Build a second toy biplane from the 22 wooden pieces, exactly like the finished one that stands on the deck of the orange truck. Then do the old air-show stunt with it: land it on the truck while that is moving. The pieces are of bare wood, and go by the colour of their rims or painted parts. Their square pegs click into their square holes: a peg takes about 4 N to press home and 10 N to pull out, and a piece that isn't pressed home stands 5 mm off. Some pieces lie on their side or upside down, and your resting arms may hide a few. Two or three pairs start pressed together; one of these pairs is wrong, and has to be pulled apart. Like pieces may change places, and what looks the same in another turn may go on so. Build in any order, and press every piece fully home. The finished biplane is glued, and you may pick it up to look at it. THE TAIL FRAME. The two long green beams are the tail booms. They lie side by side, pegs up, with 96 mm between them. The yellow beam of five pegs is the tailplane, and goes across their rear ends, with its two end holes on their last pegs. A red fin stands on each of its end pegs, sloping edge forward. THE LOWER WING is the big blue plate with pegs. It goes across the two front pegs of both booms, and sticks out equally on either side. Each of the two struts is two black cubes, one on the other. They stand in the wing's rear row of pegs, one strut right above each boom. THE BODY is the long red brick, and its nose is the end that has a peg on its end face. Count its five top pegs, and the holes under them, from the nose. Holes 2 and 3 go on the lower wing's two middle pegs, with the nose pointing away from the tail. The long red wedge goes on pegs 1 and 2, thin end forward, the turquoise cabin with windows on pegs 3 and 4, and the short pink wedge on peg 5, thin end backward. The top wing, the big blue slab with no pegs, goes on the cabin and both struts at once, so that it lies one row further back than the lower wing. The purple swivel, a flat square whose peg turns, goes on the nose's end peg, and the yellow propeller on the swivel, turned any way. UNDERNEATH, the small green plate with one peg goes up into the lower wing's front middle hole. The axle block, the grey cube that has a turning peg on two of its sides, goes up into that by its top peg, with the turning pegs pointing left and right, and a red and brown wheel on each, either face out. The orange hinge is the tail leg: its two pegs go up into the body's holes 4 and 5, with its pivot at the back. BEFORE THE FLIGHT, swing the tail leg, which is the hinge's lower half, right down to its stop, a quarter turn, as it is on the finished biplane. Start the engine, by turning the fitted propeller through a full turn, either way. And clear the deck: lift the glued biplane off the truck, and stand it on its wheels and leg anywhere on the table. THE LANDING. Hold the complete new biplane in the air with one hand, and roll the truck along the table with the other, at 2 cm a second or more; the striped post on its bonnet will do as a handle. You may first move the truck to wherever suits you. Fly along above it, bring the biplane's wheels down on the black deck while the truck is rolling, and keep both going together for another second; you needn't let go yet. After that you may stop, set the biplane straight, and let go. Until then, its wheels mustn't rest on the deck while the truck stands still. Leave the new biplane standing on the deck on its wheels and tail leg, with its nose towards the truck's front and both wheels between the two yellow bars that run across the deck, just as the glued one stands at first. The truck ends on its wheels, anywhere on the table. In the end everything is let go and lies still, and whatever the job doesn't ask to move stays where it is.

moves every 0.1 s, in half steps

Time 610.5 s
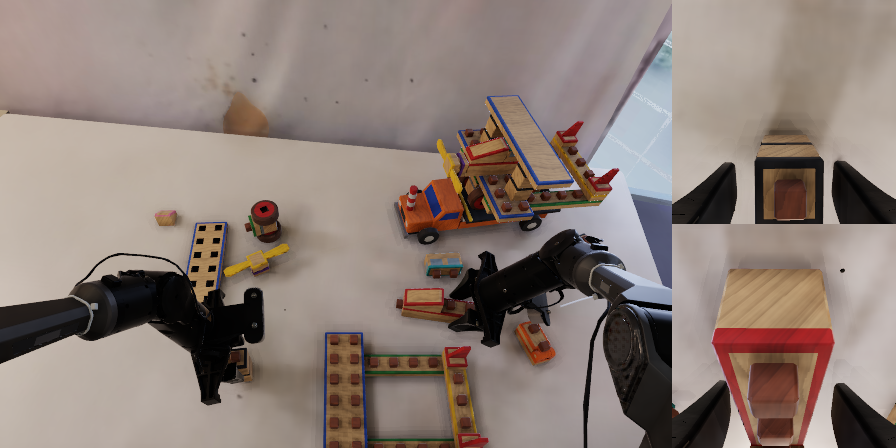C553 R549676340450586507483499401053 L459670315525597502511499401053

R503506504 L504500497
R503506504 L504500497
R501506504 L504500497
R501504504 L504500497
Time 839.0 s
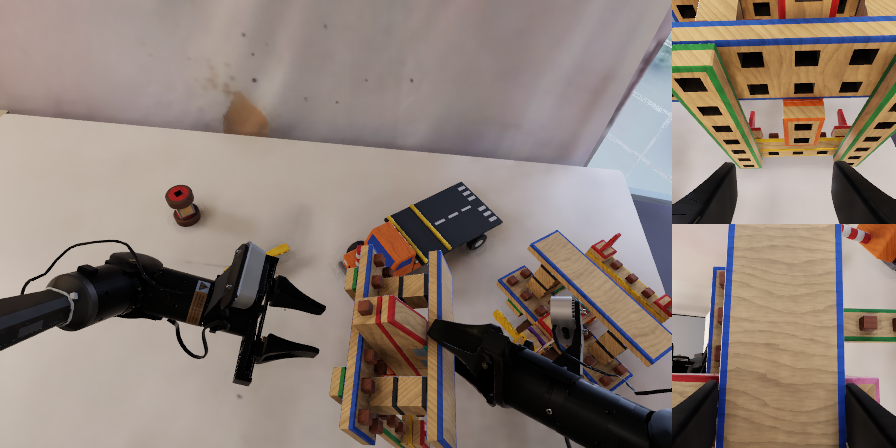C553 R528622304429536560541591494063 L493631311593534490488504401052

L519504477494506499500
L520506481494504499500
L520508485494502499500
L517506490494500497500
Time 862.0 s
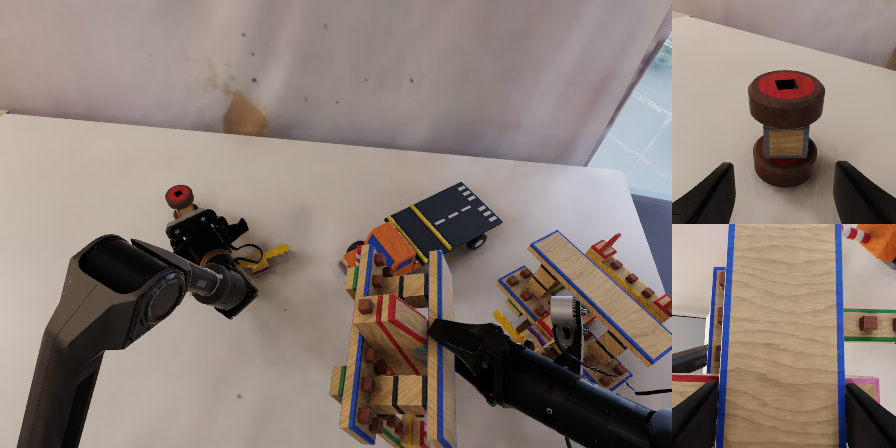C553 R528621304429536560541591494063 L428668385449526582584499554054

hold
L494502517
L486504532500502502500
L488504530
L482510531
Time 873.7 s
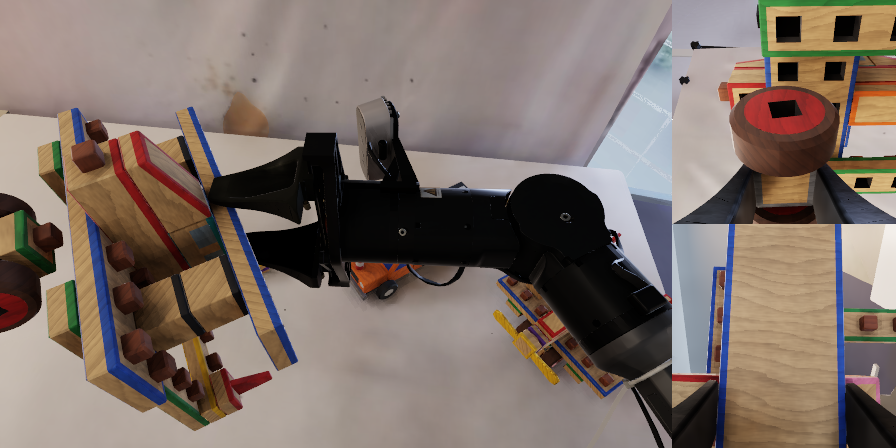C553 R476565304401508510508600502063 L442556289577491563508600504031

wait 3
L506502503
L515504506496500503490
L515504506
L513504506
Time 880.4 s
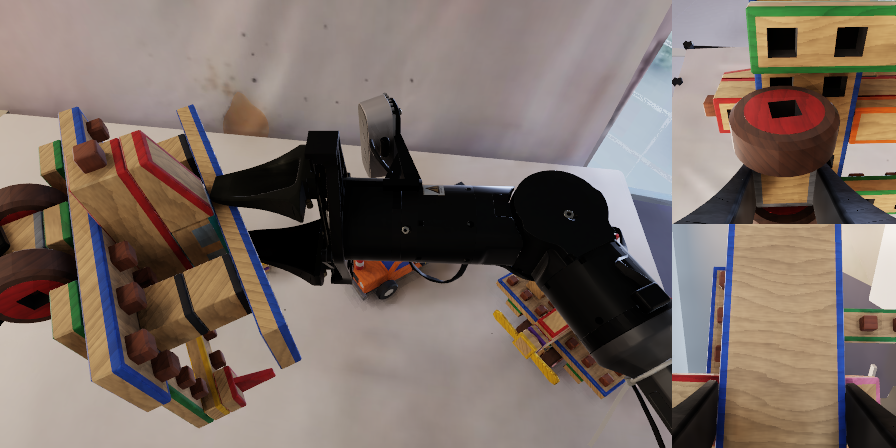C553 R477565305401509509509600504063 L448556291576493564507600503031

R507498509 L494498499
R505498509 L494498499
R505498509 L496498499
R505498509 L496498499
R505498509 L496498501
R505498507 L496498499
R505498507 L496498499
R502500502 L498500500
R497500496500502502490 L500500502
R497500496
R497500496
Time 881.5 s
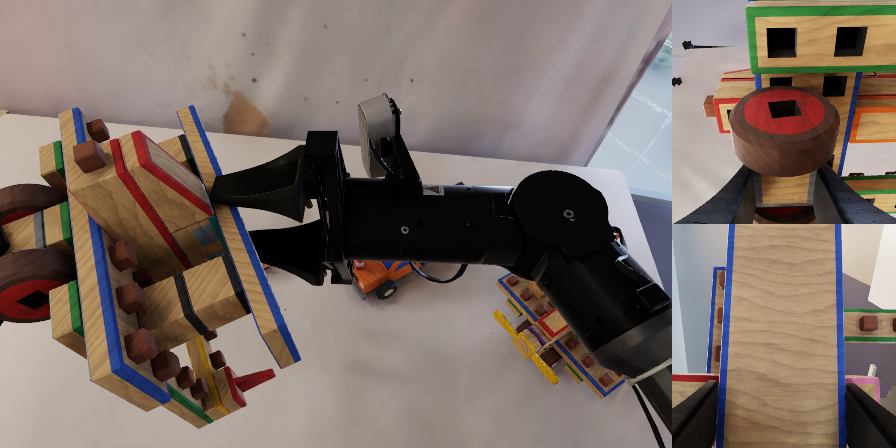C553 R477565305401509510509600503063 L448557291576493564506600503031

R499500496
R499500496
R499498496
R499500496
hold
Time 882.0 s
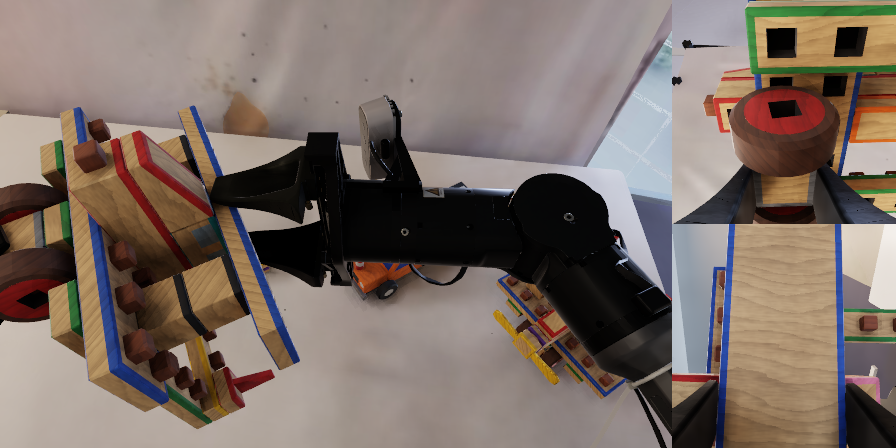C553 R477565304401508510509600503063 L447557291576493564506600503031

hold
hold
hold
hold
R514504514500504498490 L502500500500500498519
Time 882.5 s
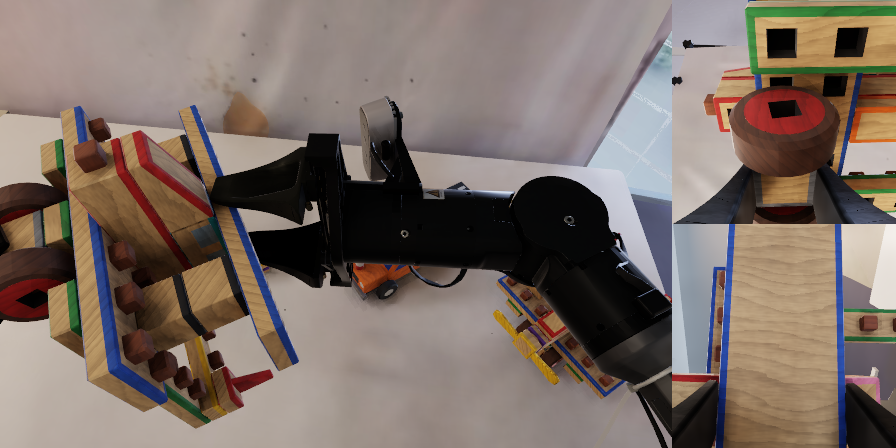C553 R477565304401508511508600503063 L447556291576493565506600503031

R528510530499512496490 L500500500500500500519
R536530540502516488490 L484502488500500500516
R536552540507516479490 L468508476
R530576530513510466490 L475516481489496508500
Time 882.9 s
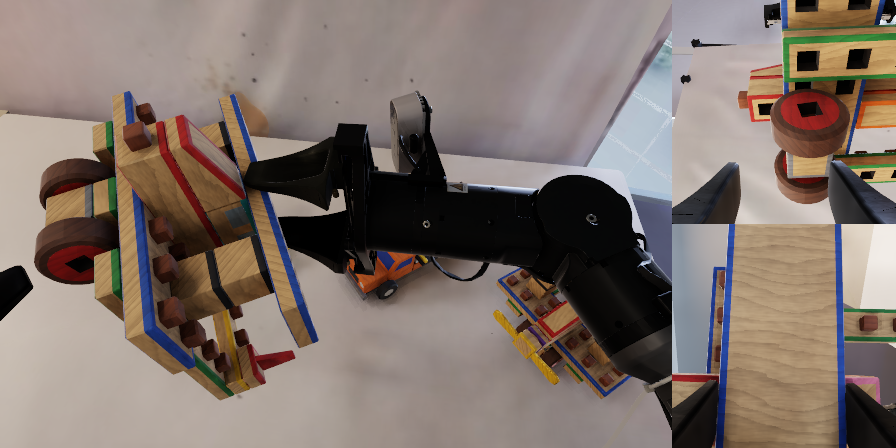C553 R483568311403512520513599504063 L444556289575491565508600505048

R530592524516506457490 L489520491477496511500
R520572513513502466490 L504520499479498511500
R522572511513502466490 L530526524471496512500
R526574511515500464490 L551532548464492515500
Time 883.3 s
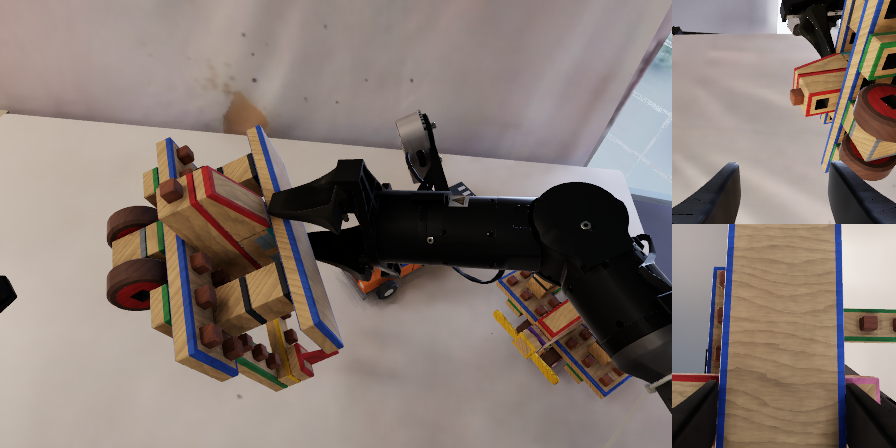C553 R487580313407528524531595510063 L444557290573500568504600496048

R521556507512500472490 L546528542467494513500
R526562511514500468490 L547534546465492513500
R528568512515500466490 L549536552463490511500
R525558509514500468490 L545532548467492511500
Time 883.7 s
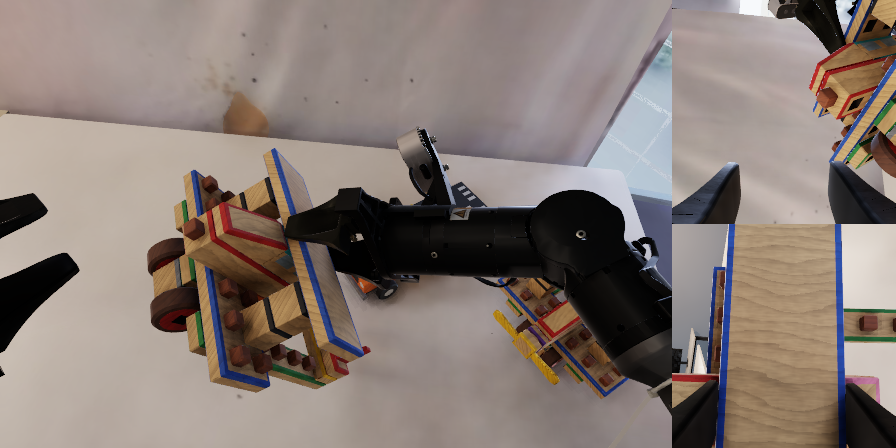C553 R491588315412540526545588515063 L451560298569516571499598480048

R532562512515498466490 L546540552465490511500
R536564513515498464490 L546542558465488511500
R536558511513498466490 L540540555469488510500
R538560511513498464490 L538546559467488511500
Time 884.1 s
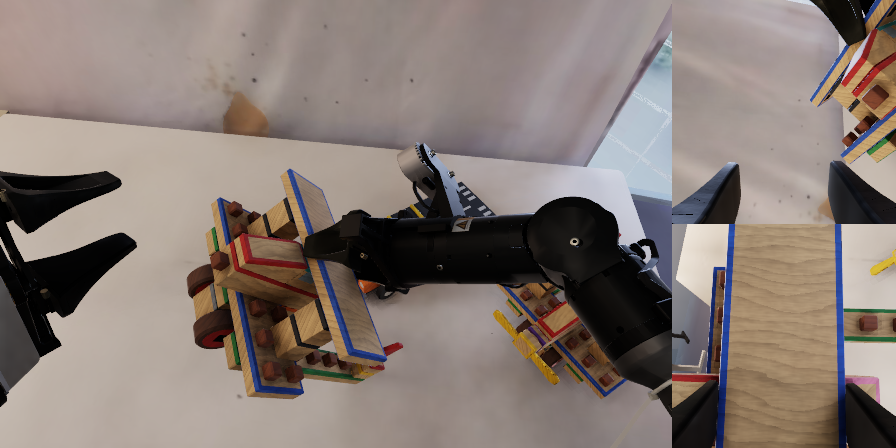C553 R495597316419551529558579520063 L457565307562530573497593465048

R542564512515498462490 L540550559465488509500
R540558513513498466490 L539548551467492509500
R546558514515496464490 L538554553467490509500
R551558515515496462490 L534558560467486511500
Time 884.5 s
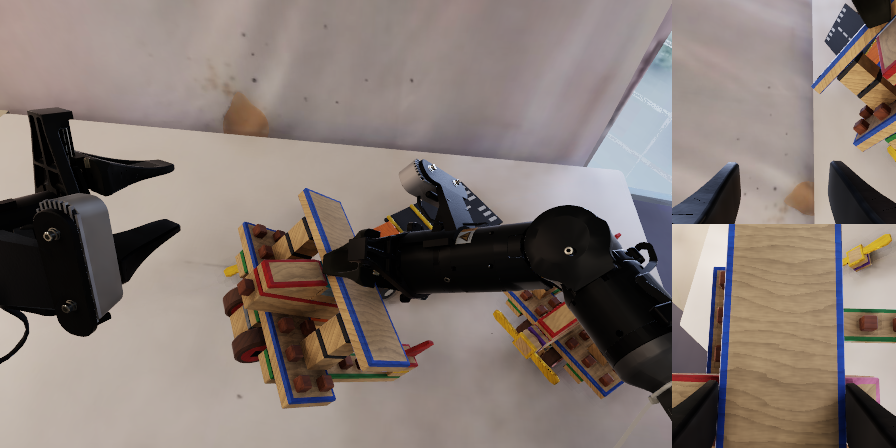C553 R501604317427562530569568525063 L462571316556543571495587450048

R548552514515496464490 L532554554469486508500
R548550512513496464490 L528560557467484509500
R546546512513494466490 L522564560467482509500
R542542512512494468490 L520562556469482508500
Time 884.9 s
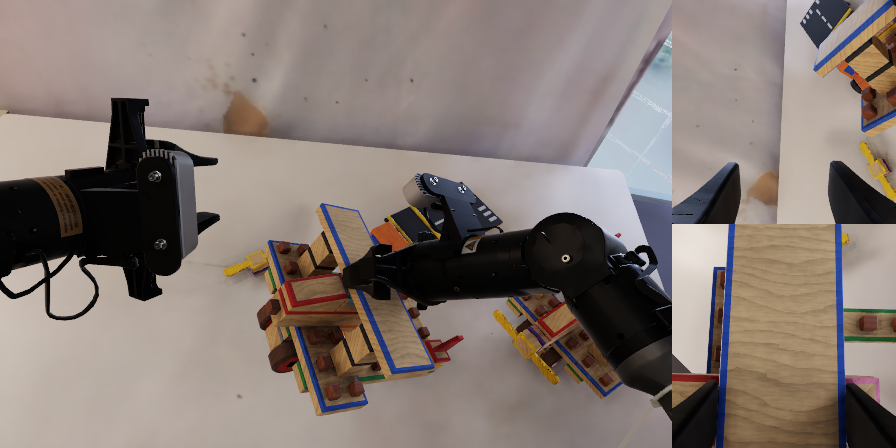C553 R506610318435569532576558529063 L467579324549555568497579438048

R540538513512494470490 L518568556469482508500
R540534511510496472490 L514570557469482508500
R536532511511496474490 L511566553471482508500
R528524510509496479490 L509570553471482508500
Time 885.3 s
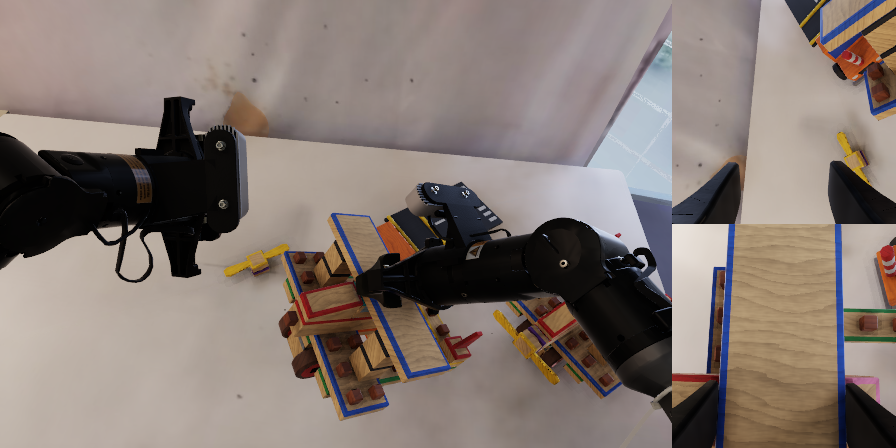C553 R511614318441574533581550532063 L470589334540567563500569427048

R521516509508496483490 L509574551469480508500
R517512508506498487490 L507574550471480508500
R513510508507498489490 L503578548469480508500
R513510508507498489490 L498580547469480508500
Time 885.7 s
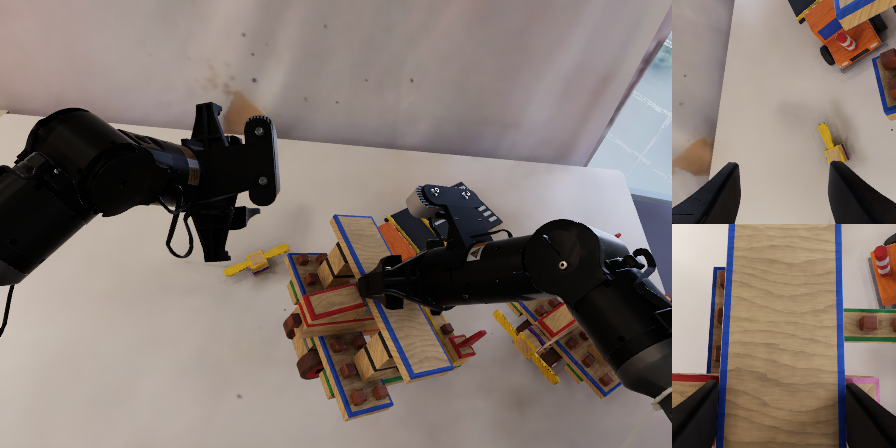C553 R512615318443575533582548533063 L472599343531576557506558419048

R513510508506498487490 L498580545471480508500
R511510507505498489490 L496582541471480506500
R506506503503498494490 L494584541471478506500
L491584540471480508500
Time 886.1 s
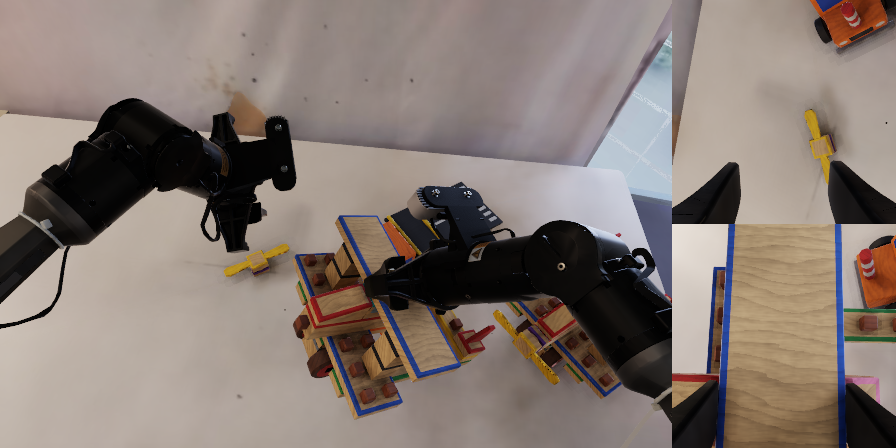C553 R514616319446577535584543534063 L471613352520585548515546413048

L491586536471478508500
L488588532471478508500
L486588530471478506500
L481588527471478506500
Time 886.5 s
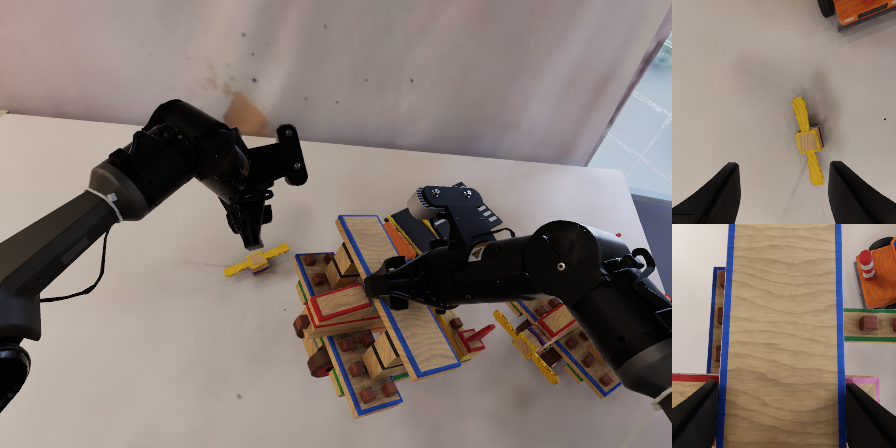C553 R514616319446577535584543534063 L470626358511591539524536410048

L479590525471478508500
L481590521471478508500
L480592517471478506500
L478592515471478506500
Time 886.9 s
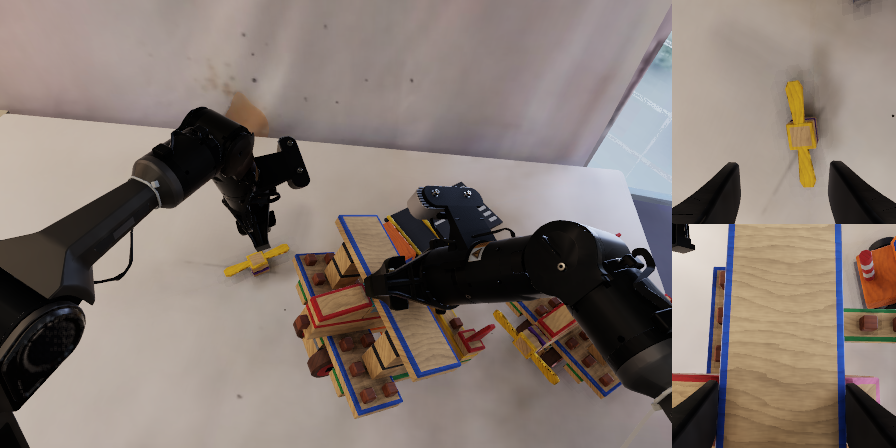C553 R514616319446577535584543534063 L467638363504595530532527409048

L476590513473478506500
L479584507475480506500
L482574500476482505500
L486562498480486503500
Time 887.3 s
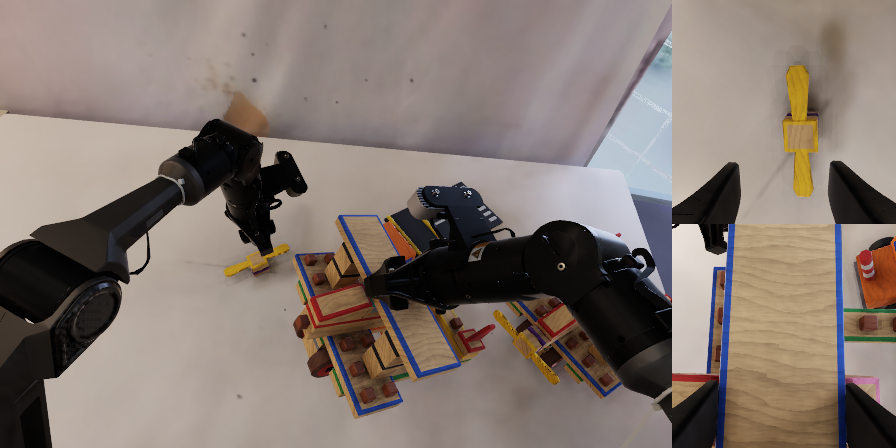C553 R514616319446577535584543534063 L463651366498598520541519411048

L487550496482488502500
L491534493486492502500
L493530491488494502500
L494528489490496499500
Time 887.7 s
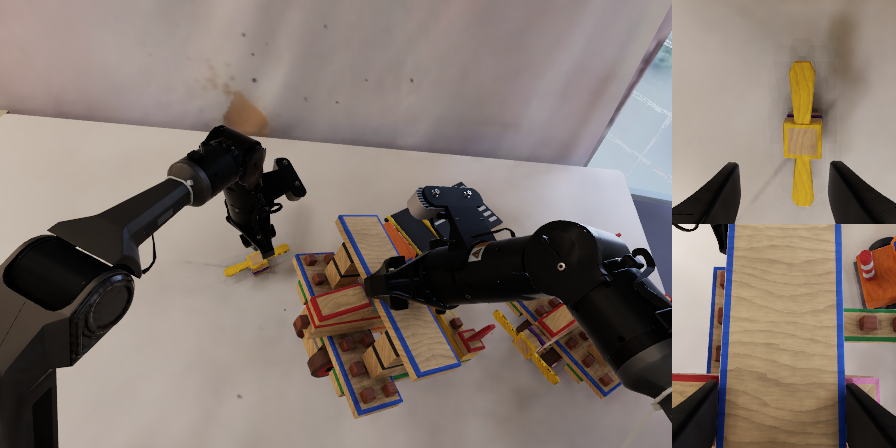C553 R514616319446577535584543534063 L462656367495599516544516412048

L494528489490496499500
L494530487488496502500
L496532488490496499500
L496532488490496499500
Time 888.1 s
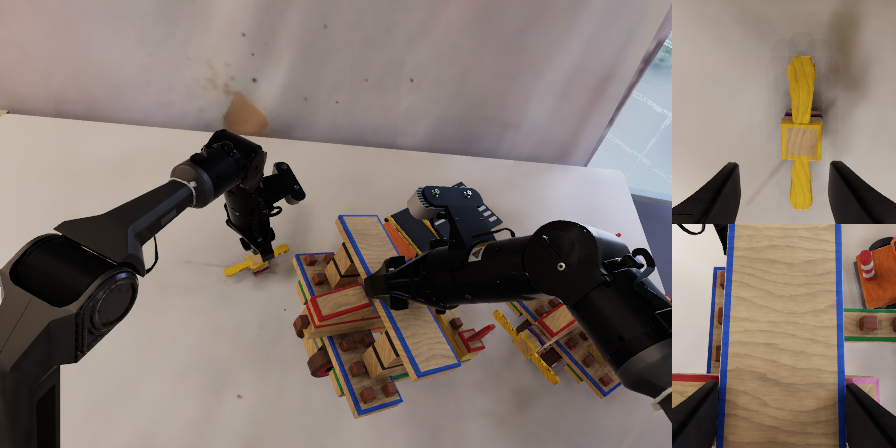C553 R514616319446577535584543534063 L461659367494599514546515412048

L496530488492496499500
L496524488492498499500
L498520488492498499500
L498516488492498499500
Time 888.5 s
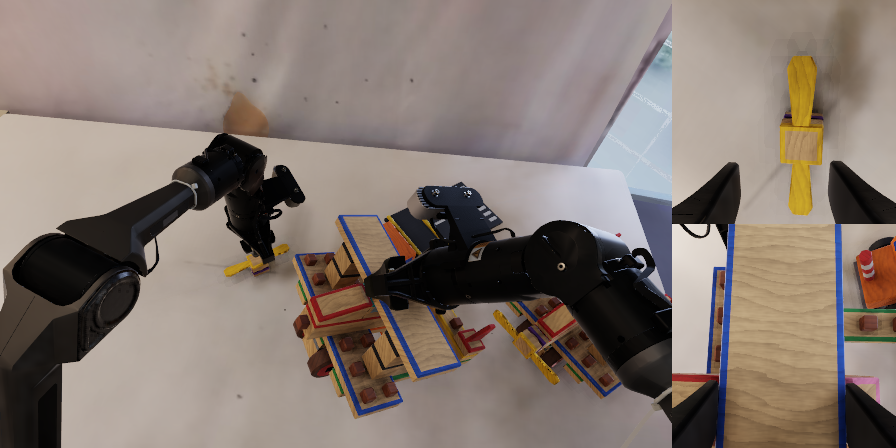C553 R514616319446577535584543534063 L461661367494599513546515412048

L498514488492498499500
L498514488492498499500
L498512488492498499500
L499510490494500499500
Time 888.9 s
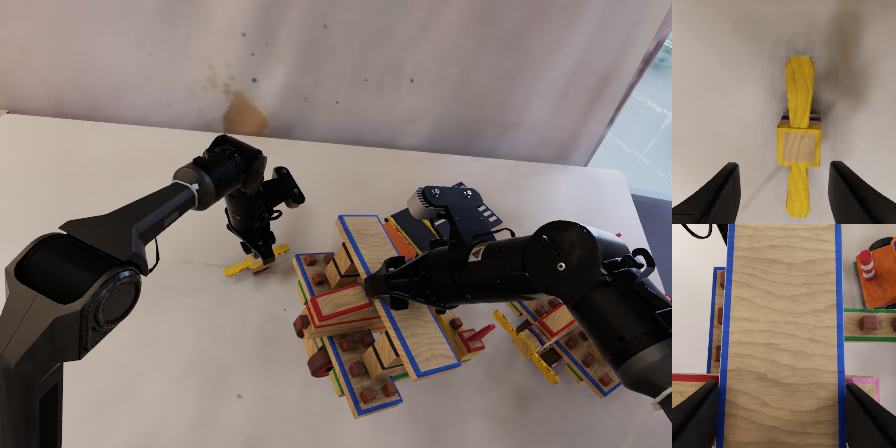C553 R514616319446577535584543534063 L461662367495599512547513413048

L499506490
L499504494
L497502496
hold
hold
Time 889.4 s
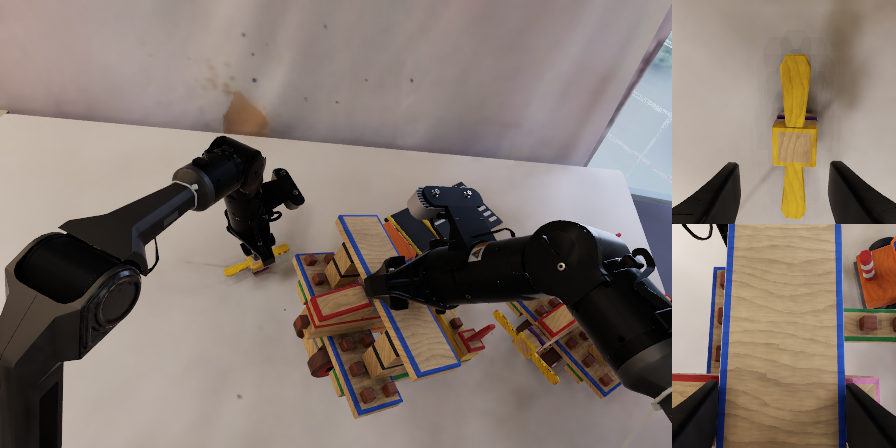C553 R514616319446577535584543534063 L461663366495599511547512413048

hold
hold
L501508496494500499505
L501518494489500495505
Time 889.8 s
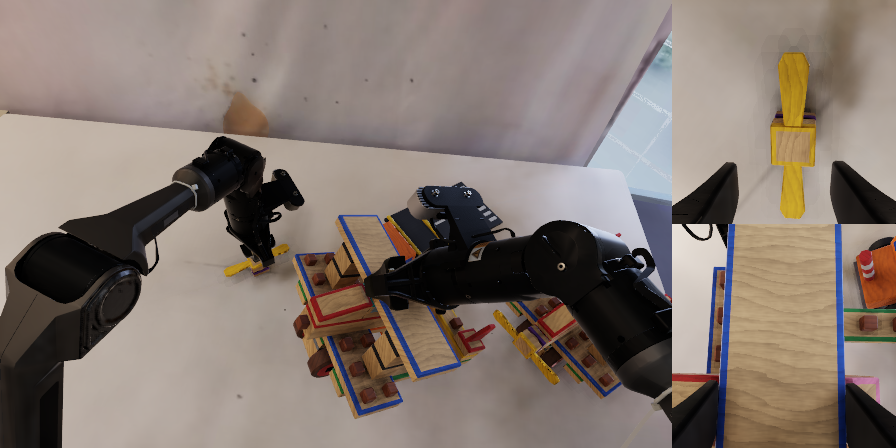C553 R514616319446577535584543534063 L461663365495599509547510412052

L501524494487500496500
L502524498489500495500
L504526501493500495500
L505526505495502495500
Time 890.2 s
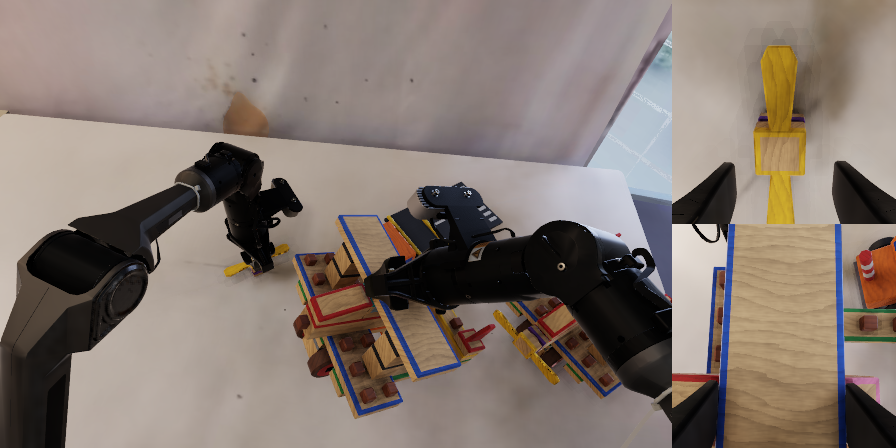C553 R514616319446577535584543534063 L461668364497600503547504412053

L505524507495502495500
L505520507
L505516507
L505512509
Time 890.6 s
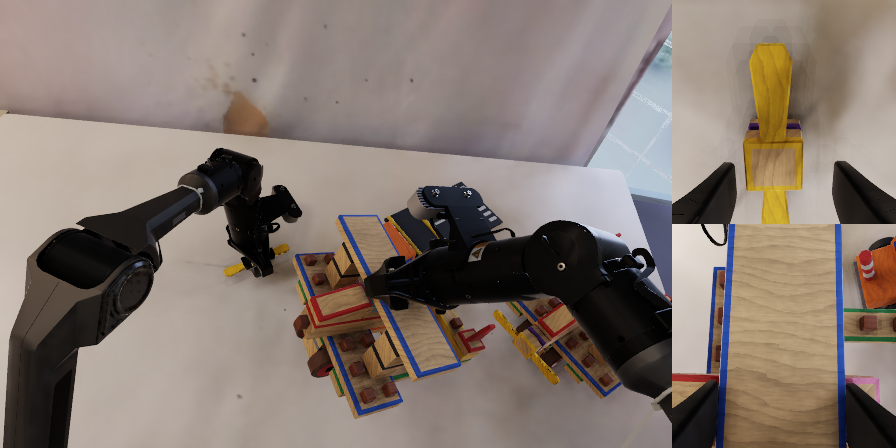C553 R514616319446577535584543534063 L460672363498600498547499412053

L505512509
L505516509
L503516508
L503512506
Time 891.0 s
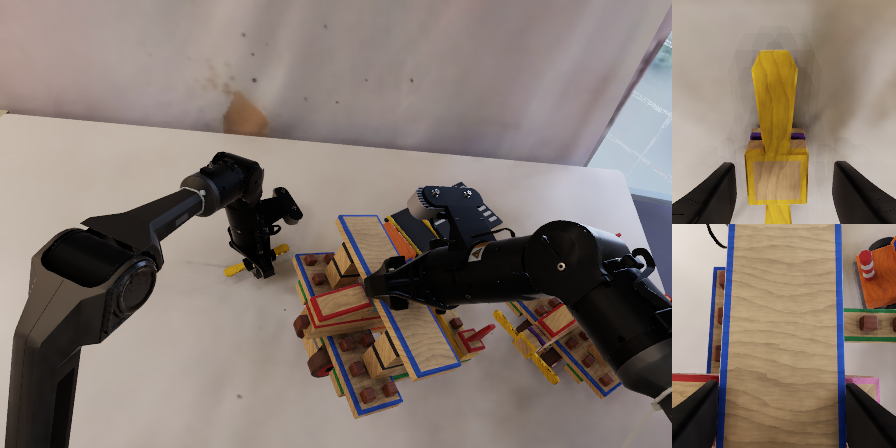C553 R514616319446577535584543534063 L461674364499600499547500412053

L503506504
L505502505
L503500506
L503500506
L505500505
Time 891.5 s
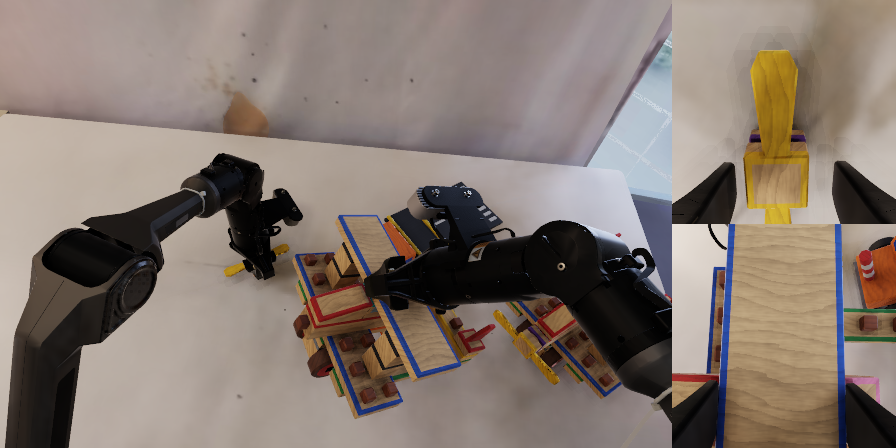C553 R514616319446577535584543534063 L461675364499600499547500412053

L503500504
hold
hold
hold
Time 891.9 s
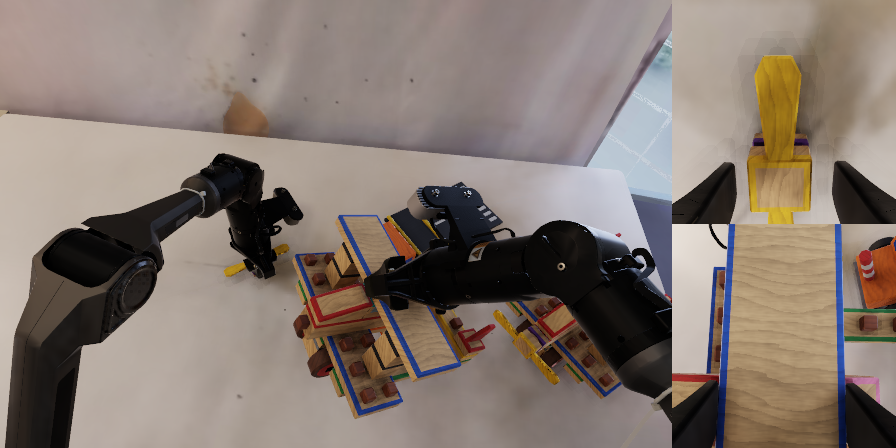C553 R514616319446577535584543534063 L461675364499600500547500412053

hold
hold
L500500498500500500460
L500500498500500500460
L500500498500500500461
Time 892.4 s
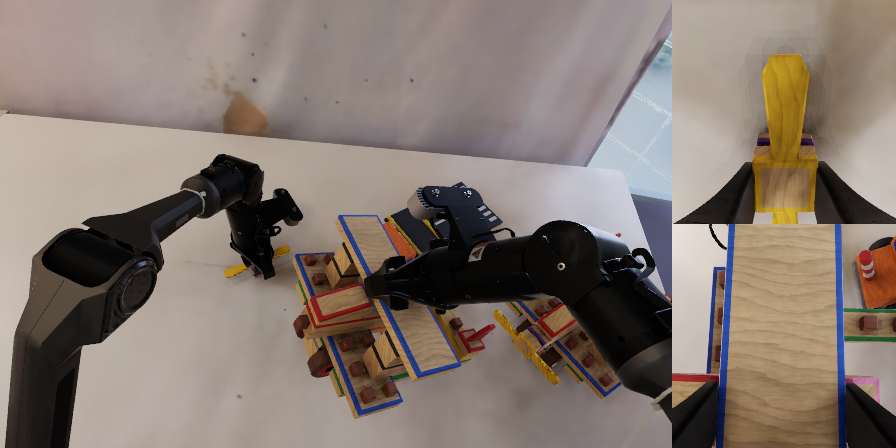C553 R514616319446577535584543534063 L461675364499600500547500412031

L500498500500500500470
L483490494500500500470
L466480488500500500470
L464452499508500497490
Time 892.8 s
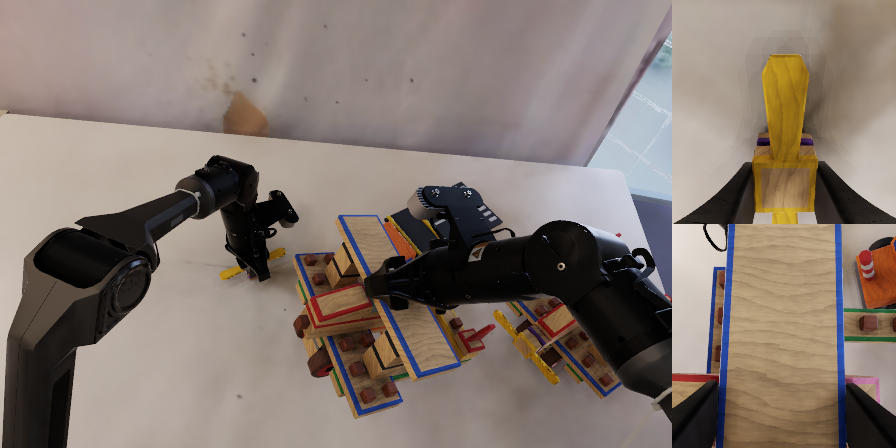C553 R514616319446577535584543534063 L459675363499600499547499412031

L472426518517500494490
L503400508522502483490
L529386488521504473490
L543386458515508464490
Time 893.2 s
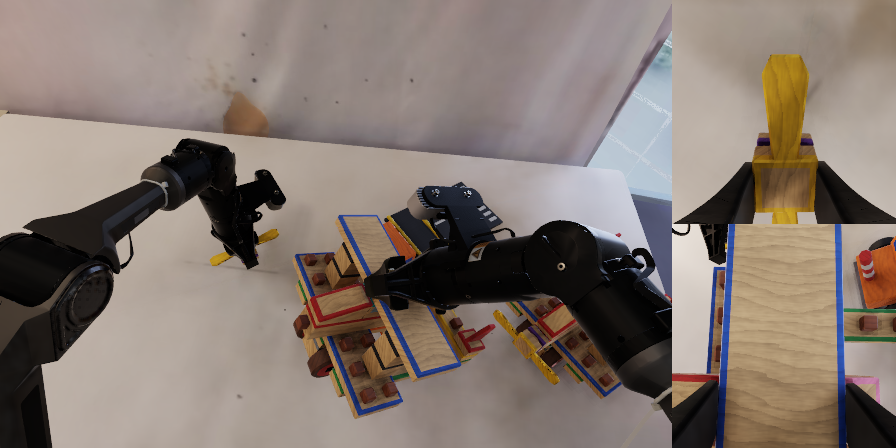C553 R514616319446577535584543534063 L458660362509599508546503411031

L548388441513510460490
L545396429513510460490
L544400423513508460490
L539404418513508460490
